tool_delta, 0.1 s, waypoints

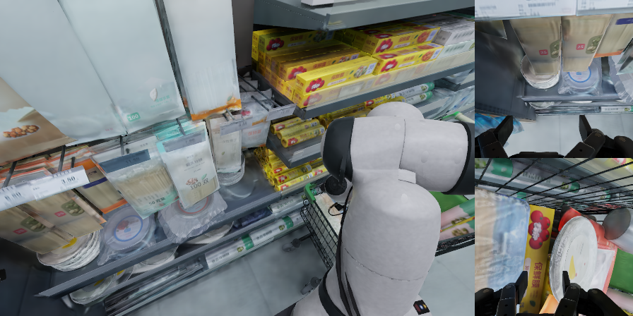R 519 803 464, 59 76 27, 69 -65 32, 50. L -514 449 80, -20 86 46, 92 0 39, 89. Camera 856, -1 74 68, 100 1 0

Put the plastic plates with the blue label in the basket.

R500511472499499500501 L500500500500500500501
